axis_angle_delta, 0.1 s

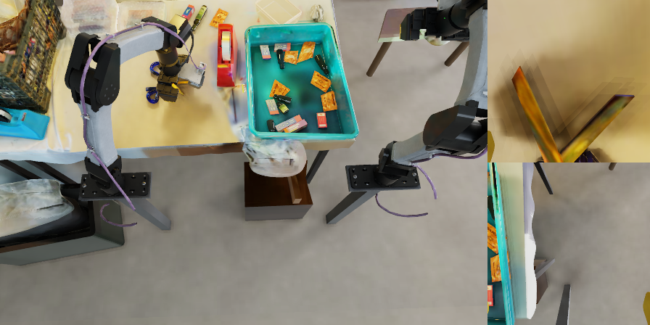R 277 -447 292, 44 2 -90, -2 -100 -3, 93. L 326 223 26, -2 1 -100, -98 22 2, 93. Camera -301 16 979, 35 0 -94, -3 -100 -1

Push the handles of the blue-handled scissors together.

left position: 0.3 -0.3 -1.1; rotation: -0.41 -0.64 0.64 1.5
